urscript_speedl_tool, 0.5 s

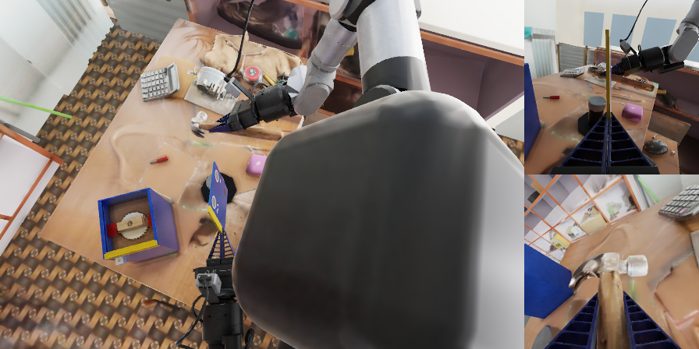R -144 779 410, -92 37 -10, 12 54 83, 30. L -97 720 97, -7 1 100, 99 -15 7, 4. Camera 889, 0 95 32, 100 0 0

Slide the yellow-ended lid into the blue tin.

speedl(in_tool([-0.021, 0.088, 0.044, -0.24, -0.07, -0.65]), a=5) # right
rq_move(255) # right
speedl(in_tool([-0.001, 0.000, 0.000, 0.01, -0.01, -1.97]), a=5) # left
rq_move(255) # left
